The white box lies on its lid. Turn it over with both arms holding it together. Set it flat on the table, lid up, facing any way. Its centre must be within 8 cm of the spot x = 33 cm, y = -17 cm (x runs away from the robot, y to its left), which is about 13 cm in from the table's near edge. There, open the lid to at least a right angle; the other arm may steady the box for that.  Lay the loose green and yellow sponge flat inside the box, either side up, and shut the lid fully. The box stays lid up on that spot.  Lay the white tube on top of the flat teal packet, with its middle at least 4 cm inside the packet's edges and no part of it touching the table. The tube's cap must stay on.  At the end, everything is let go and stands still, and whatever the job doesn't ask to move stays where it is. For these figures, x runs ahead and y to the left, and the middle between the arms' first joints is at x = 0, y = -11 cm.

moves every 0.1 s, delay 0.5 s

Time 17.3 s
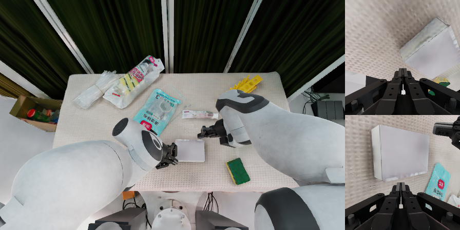C566 R531701315439579497421439501001e553560244 L505702284553583482568471568001e451554235

R484510501 L515504503513512496499
R485511500500500498499 L516503503514512496499
R487511499 L514504501513511496499
R490510500499500499499 L511504501511509496499
R492509500 L508504501508507497499
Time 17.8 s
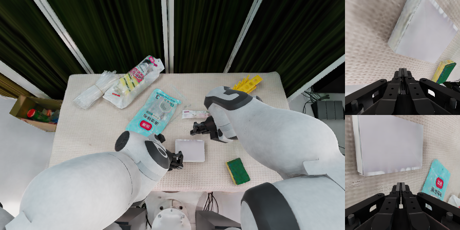C566 R522703319440580495420440501001e549562247 L511703281558581489577451541001e453554234

R496508500 L505505502506506498499
R499508499 L502506502506505499499
R501508499 L500508501505505499499
R500508500500500499499 L500507502505504498499
R499508500 L500507502505504498499
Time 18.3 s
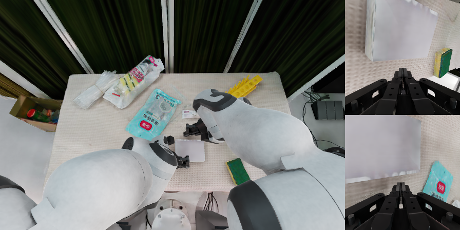C566 R516708318442581493419442501001e546565249 L518704282562578494578439514001e456556238

R500507500 L500505501504503499499
R501504500 L500503500
hold
hold
hold
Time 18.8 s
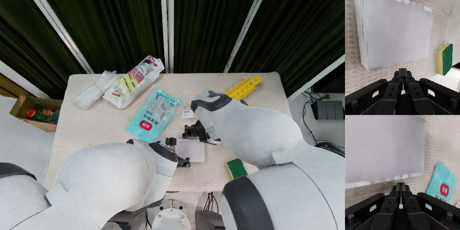C566 R515711317442581493419442501001e545566251 L518708283564577496577436501001e457558241

hold
R499501496 L497500502
R497501492500501499499 L495500505500501500499
R497500492 L496500505
R498499495 L498500505
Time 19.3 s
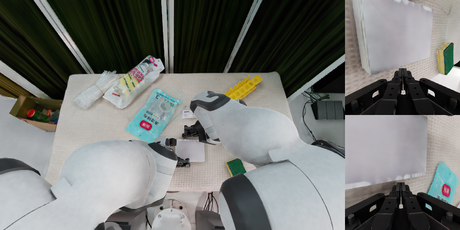C566 R515712318442581493418442501001e544567252 L518709283564577497577436499001e457558242

R500499497 L500500503
R501500496 L500500504
R500500496 L500500504
R500500495 L500500505
R499500492 L500500507
R499500490 L500500510
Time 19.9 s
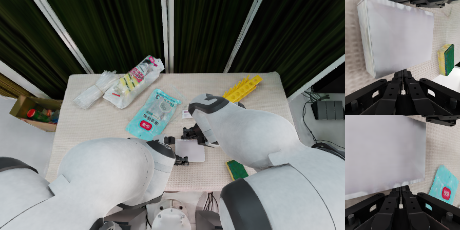C566 R514712315443582494418443502001e544566251 L517709285564577496577436498001e457559243

R498497491 L499500510
R498495492 L499499510
R498489492 L498499509
R498485493 L499499509
R498479491 L498499508
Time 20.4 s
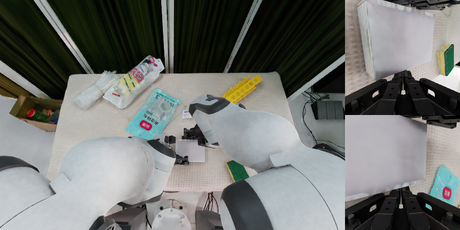C566 R515712314443582495418443502001e544565250 L517709285564577495577436498001e457559243

R498476490 L499499508
R499475486 L499499507
R499475484 L499499507
R499478481 L499499506
R499479479 L499499506
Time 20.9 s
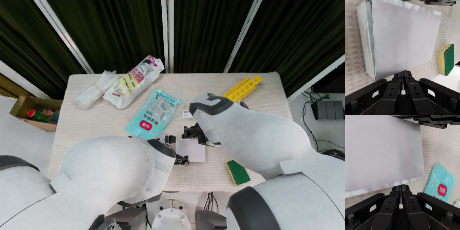C566 R515706316443582496418443502001e547562246 L517709285564577495577436498001e457559244

R500482477 L499499506
R500485476 L499498505
R500492481 L499498505
R500496486 L499498505
R500498492 L499498503
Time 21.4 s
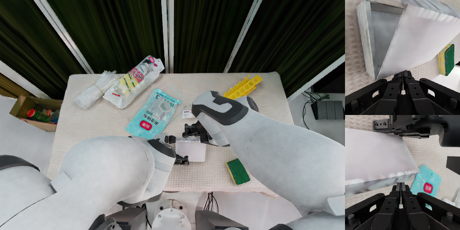C566 R514693312443582496418443502001e552556236 L517709285564577495577436498001e457559244

R500497494 L499498502
R500494500 L487496495
R500491506 L475494487
R506498516 L465491488500500498499
R511508521 L465490496500500495499
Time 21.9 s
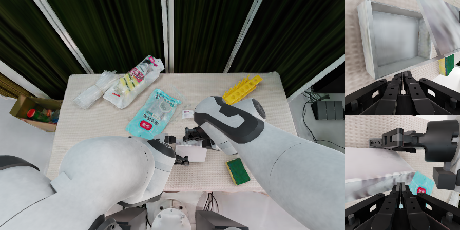C566 R514686306443582495418443502001e557552226 L517709285564577495577436499001e456558243

R515517524 L465491503500501495499
R508511518 L474494501500501497499
R501510506 L485494512499501497499
R499515496 L491494525499500496499
R500522495 L487496533499500495499
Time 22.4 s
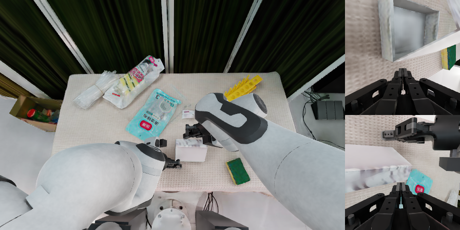C566 R516685311443582494418443502001e556552227 L505706282566575497575434499001e452556239

R500515499 L489499520500501497499
R499505501 L503501512
R499500501 L512501512
R500503499 L512502515
R500503498 L507503513
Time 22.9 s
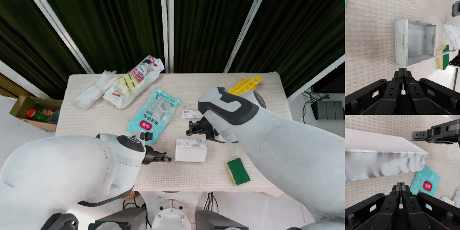C566 R519692314443582493418443502001e553555235 L496704290570571496571430499001e447555240

R500503499 L505502508
R500502499 L505501507
R500502500 L505501506
R500502500 L504501505
R500502500 L504501505
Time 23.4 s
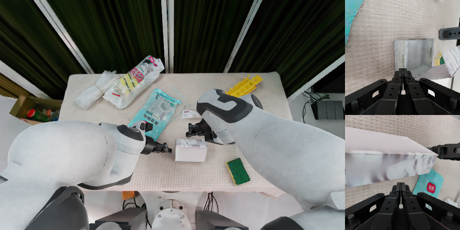C566 R518695313443582494418443502001e552557238 L498704298572570496570428498001e447558246

R500502500 L504501505
R500502500 L503501504
hold
hold
hold
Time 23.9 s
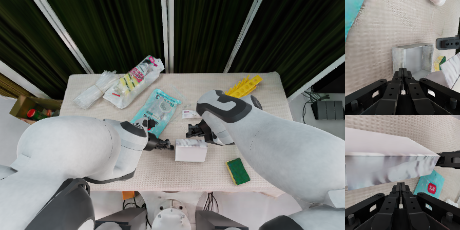C566 R518696313443582494418443502001e552557238 L500705302572569496569428498001e448559248

hold
R501500499 L501500500
R501500498 L502501501
R501500496 L503502502
R501500496 L503503502
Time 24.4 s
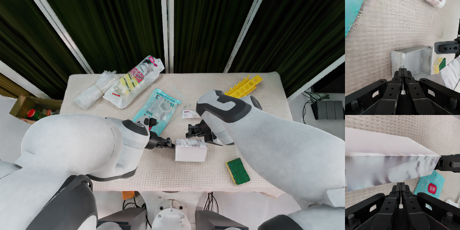C566 R518696313443582494418443502001e552557238 L501705303572570496570428498001e449560249

R501499496501501500499 L504503502
R501499497 L504503502
R501499496 L504503502
R501499497 L503503501500501500499
R501496495 L503503501
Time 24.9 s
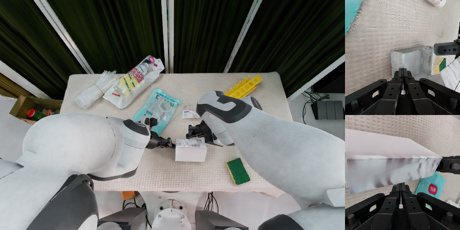C566 R519697312443582494418443502001e552557238 L502706303571570495570428498001e449560250

R500494493 L502505501
R500487486 L501506500
R500482482 L500507500
R499478474 L500507500
R500478471 L500507500
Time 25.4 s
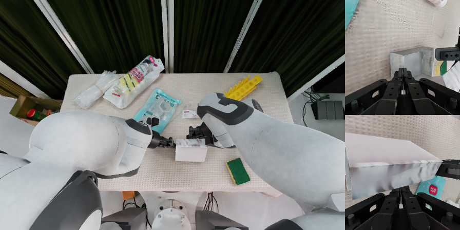C566 R519696311443582495418443502001e553556235 L503707304571570495570428497001e450561251

R500488479 L500506499
R500491478 L500506499
R499492473 L500506499
R499493463 L500506499
R499497463 L500506499
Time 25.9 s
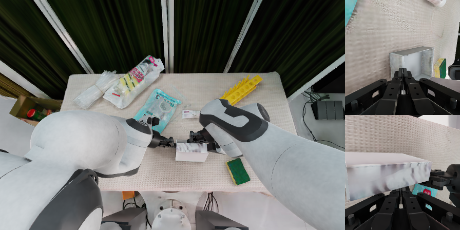C566 R519687301442582495418442502001e558552224 L504707304572569495569428497001e450562251

R500502479 L500506499
R499502489 L500506499
R498501493 L500506499
R499500494 L499502499
R500498501 L498498499
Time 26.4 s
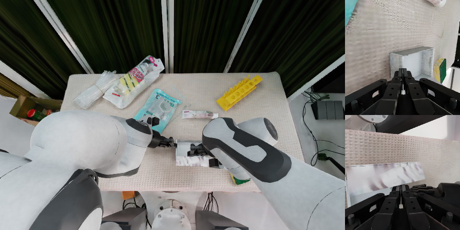C566 R519684286443582495418443502001e565549211 L504707304572569495569428497001e450562251

R500494507 L492494500
R500494506 L488490500
R500495503 L488489500
R500495502 L491492498
R500496501 L494495498
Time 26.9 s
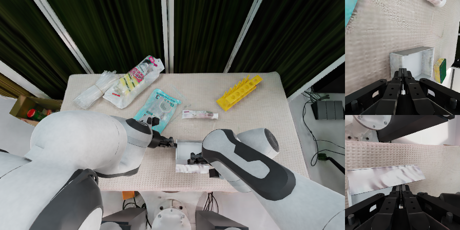C566 R518685283443582495418443502001e566549207 L504707304572569495569428497001e449561251

R500496502 L494495499
R500496502 L493494500
R500496502 L493494499
R500496501 L494495499
R500498500 L497497499
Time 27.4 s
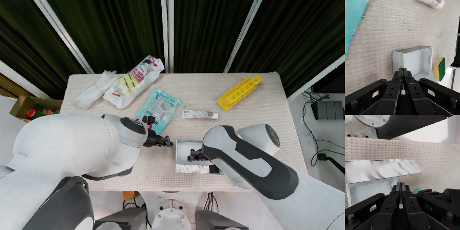C566 R518682286443582495418443502001e566549206 L499703304571570495570429497001e447559248

L499498499
hold
hold
R511499502 L505485497499498502514
R522500505 L510472495499497505507
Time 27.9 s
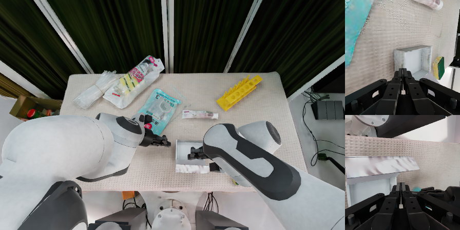C566 R518681287443582495418443502001e567549206 L496701304571570495570429497001e446558246

R528499507 L514463494500497507500
R516500503 L509478495500498505500
R514501503 L507483496499498505508
R519501505 L509479496498497506508
R528500507 L517466494499497507505
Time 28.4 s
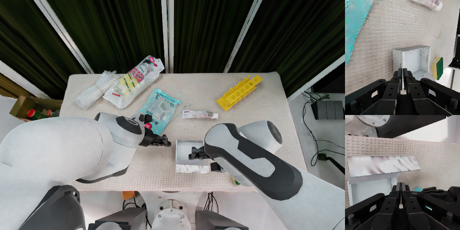C566 R523681288443582495418443503001e567549206 L498696304569572496572431500012e446556241

R517499504 L511477494500498504500
R514501503499500500514 L511488493499498505510
R518503505 L518489493498497507510
R528503507 L530478491499497509507
R518501504500499501493 L519483493500498505500
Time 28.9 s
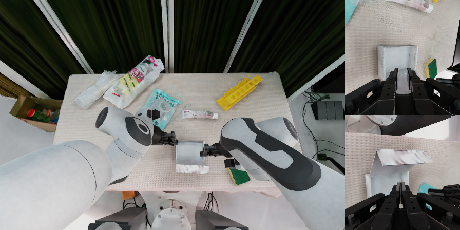C566 R534681290443582495418443503001e568549207 L505681302562579498579438504016e446551226

R514503503500499501509 L514494494499497505508
R517507505500500500513 L520499492499497506508
R526509507500500500515 L536494488499497508509
R516505504500499500506 L524495493500497505500
R513505504500499500530 L517501496499498505508
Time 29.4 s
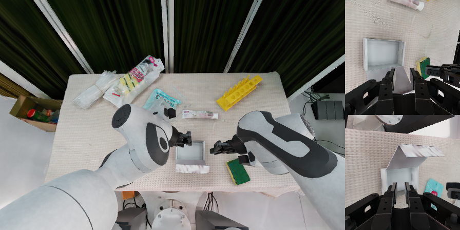C566 R543682292443582495418443503013e569549210 L515673298554584500584446508026e445549215

R516509504500500500530 L522503494499497506508
R525514505500500500530 L537500488499497507508
R515509504500500501522 L525499493500498504500
R511507505500500501540 L518502496499498505508
R515508505500500500536 L523503495499497506508
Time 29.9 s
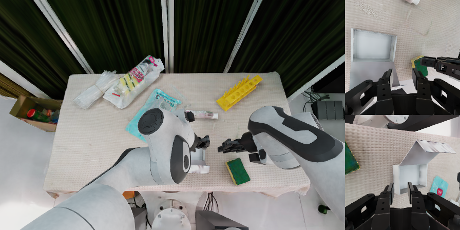C566 R552685295443582495418443502025e568550217 L525671294545589501589455513035e447549213

R524513506500500500527 L537501488499497507506
R515508504500500501519 L524501493500498504500
R503502503500500501510 L517506496500498505509
R496499501 L523509494499497506509
R498499501 L536510489499496508508
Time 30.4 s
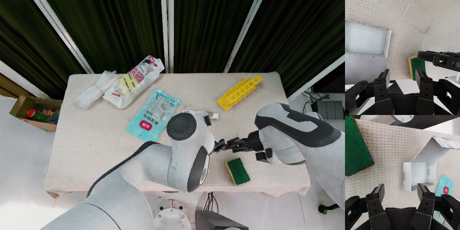C566 R562691297443582495418443503066e568551224 L540671289535594501592465518051e451550218

L524506494499498505500
L515512498499498505509
L517518496499497506509
L529524491499496508508
L521515495500497505500
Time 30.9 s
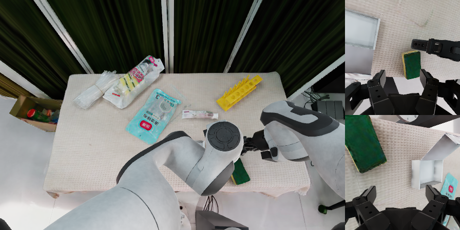C566 R566693298442582495418443503085e568553229 L553673284527596502594474522060e456552225

L511516500500498505508
L510523499500497506508
L519531494499497507505
L517522496499498505500
L503505503500499502508
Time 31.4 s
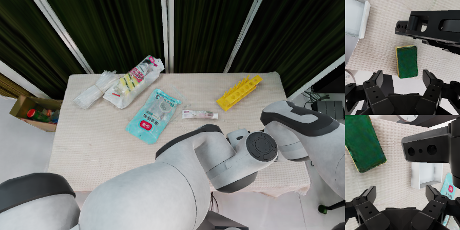C566 R566693298442582495418442503085e568553229 L566682279516599501595485528069e466559236

L497496504501500500508
L497499500500501500507
L500502498
hold
hold
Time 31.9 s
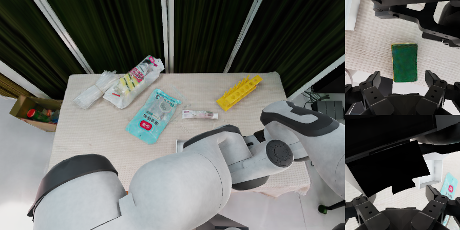C566 R566693298442582495418443503085e568553229 L571692278508600501595493532077e475566242

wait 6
R513498507
R525496515
R532495518
R530496517
R528496517
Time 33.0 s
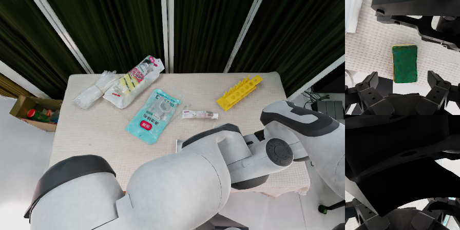C566 R566693298442582495418443503085e568553229 L570691278508600501595493531084e474565242

R528496517
R529496517 L503507499500499502500
R529496516 L506514498500498503500
R527496516 L508517498500499503500
R517497509 L505510500
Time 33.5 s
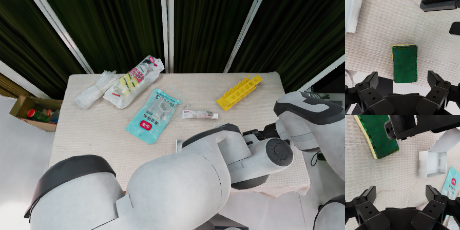C566 R580690306443582496418443503085e569556236 L570691278508600501595493531084e475566242

R512499507 L502506502501499502500
R512499506 L502505501
R515498508 L504508499501499502500
R513499506 L503507500
R508499504 L502505502500500502500
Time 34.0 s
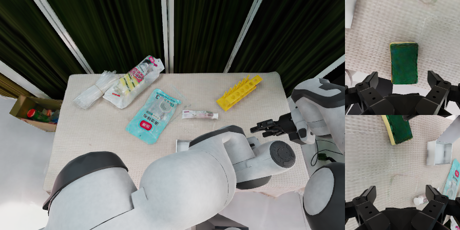C566 R593688314443582496418443503085e572560244 L573697277504600499595496532084e478569244

R506500503 L501504501
R507499503 L502504500
R508500503 L502504500501499501500
R507500503 L502503501
R506500502 L502503501
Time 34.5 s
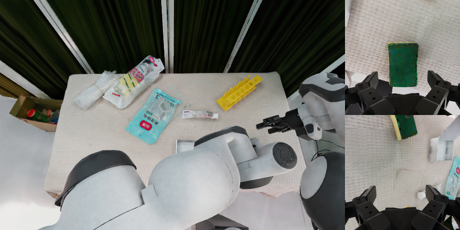C566 R598687318443582495418443503085e573562248 L574700277502600499594499533084e481571245

R503500501
hold
hold
hold
L500515500
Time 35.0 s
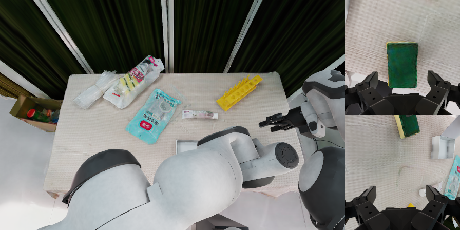C566 R601687319443582495418443503085e574563249 L575702277500600499594500534084e482573245

L500530500
L500526499
L501515501
L501505502
L500507500
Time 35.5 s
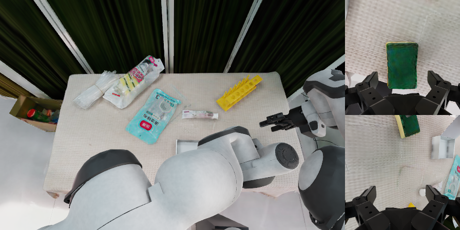C566 R601687319443582495418443503085e574564250 L575703277500600500594500534084e483574246

L500509499
L501502501500500500460
L500499502500500500460
L499499500500500500460
L499500500500500500460
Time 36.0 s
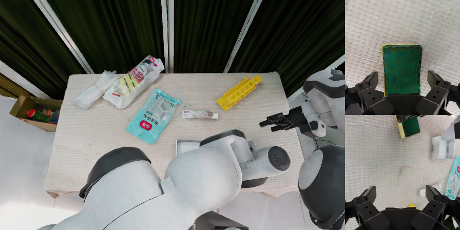C566 R602687319442582495418443503085e574564250 L574713276500600499594500534084e486578248

L499500500500500500460
L499500500500500500460
L499500500500500500460
L499500500500500500460
hold
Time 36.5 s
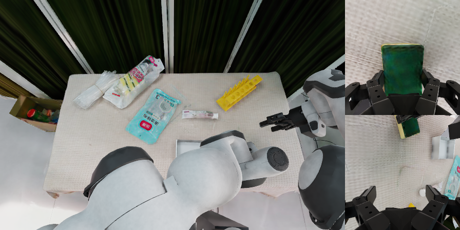C566 R602687319442582495418443503085e574564250 L575713277500600500594500534055e487579248

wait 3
L500494500
L500488500
L500468499
L500453498
L499465498
L498490498
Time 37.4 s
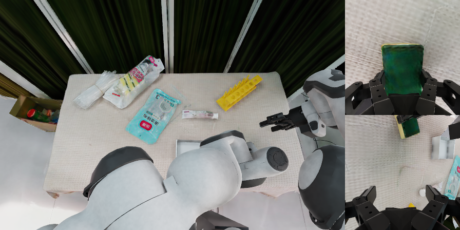C566 R602687319442582495418442503085e574564250 L575713277500600500594500534056e486577247

L500510498
L502506500
L502497501
L501497500
hold
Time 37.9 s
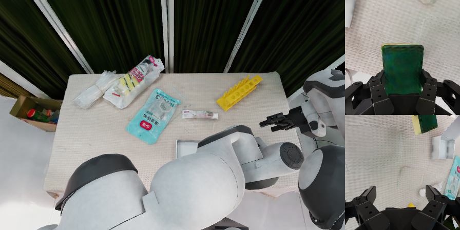C566 R602687319442582495418442503085e574564250 L574698277500600500594500534056e481570243

hold
hold
L494499506500508500490
L487498512500516500490
L482497517500518500490
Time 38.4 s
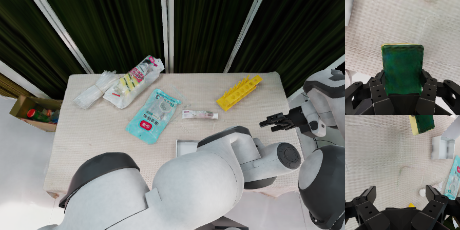C566 R602687319442582495418442503085e574564250 L574699277500600500594500534056e481571244

L481497516500518500490
L484497513500518500490
L484498513500518500490
L483497515501518500490
L482497515501518500490
L483497514500518499490
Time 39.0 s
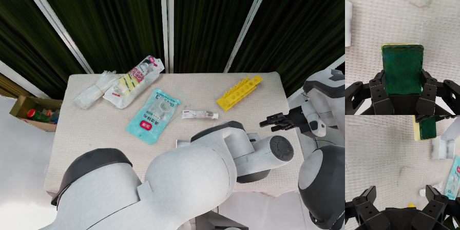C566 R602687319442582495418442503085e574564250 L569699283500600499600500509056e478570246

L484497514500518499490
L483498515500518500490
L483497514500519500490
L484497513500519500490
L483497514500518500490
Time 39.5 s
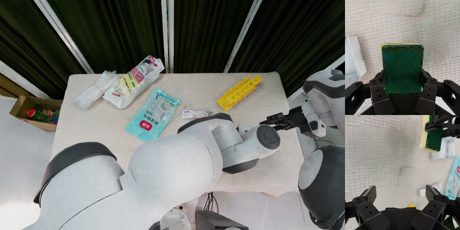C566 R602687319442582495418442503085e574564250 L561698290500600500597500474056e473569249

L482497513500518500490
L482497512500518500490
L481498510501518500490
L480499506501518500490
L480500502500518499490
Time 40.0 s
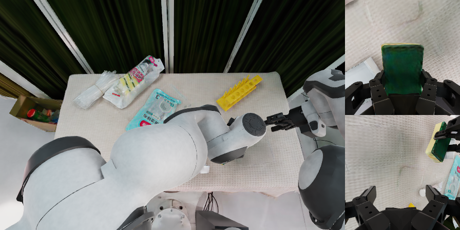C566 R602687319442582495418442503085e574564250 L552697298500600499582500443056e468567251

L478500500500518500490
L477501499500518500490
L478501497501518500490
L478501497501518499490
L477500498500518499490
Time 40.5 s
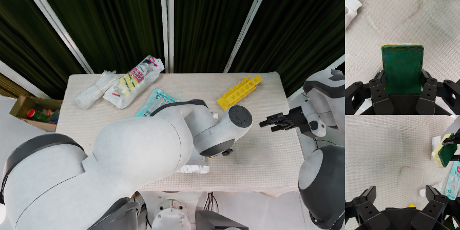C566 R602687319442582495418442503085e574564250 L543696303500600499557500418056e463565251

L477501498500518500490
L477501498500518500490
L478501497500518500490
L477500497500518499490
L486508497500510499490
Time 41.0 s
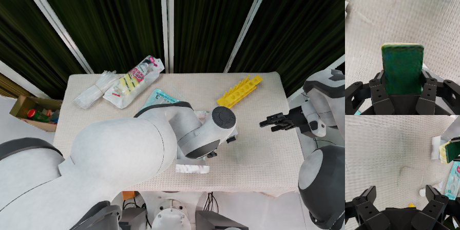C566 R602687319442582495418442503085e574564250 L532697302500600500526500403056e457562249

L495514495
L502515495
L502511499
L499508502
L500509501
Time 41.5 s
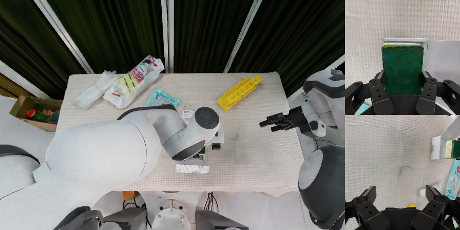C566 R602687319442582495418442503085e574564250 L521698301500600499497499400056e453560248

L500509499
L500508500
L500507501
L500507500
L500505500501500500515
